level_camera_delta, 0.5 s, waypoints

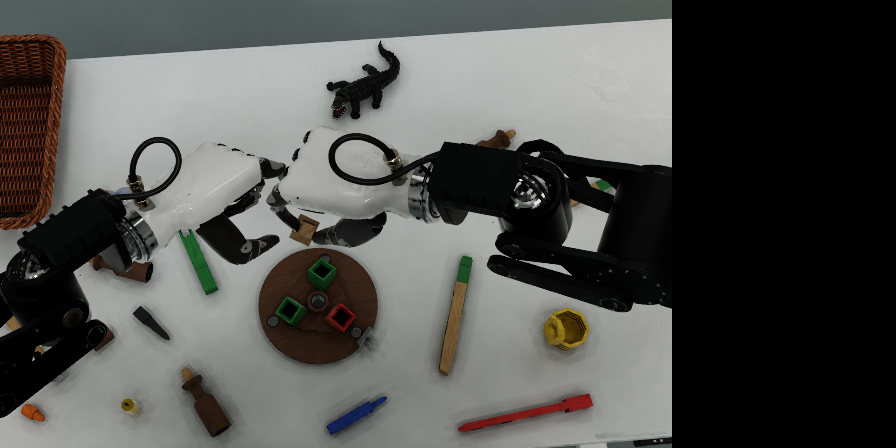R -32 697 274, -43 79 -43, -87 -25 42, 13, tips -66 120 166, -74 159 184, -68 118 134, -87 121 123, -107 124 112. L -56 731 302, 74 65 -14, 40 -27 88, 35, tips 29 110 189, 31 182 200, 38 127 148, 59 132 142, 80 135 135. Camera 931, 0 93 38, 100 0 0

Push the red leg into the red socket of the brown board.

R500500499500500500487t500500500i500500500 L518531502500499500497t500500500
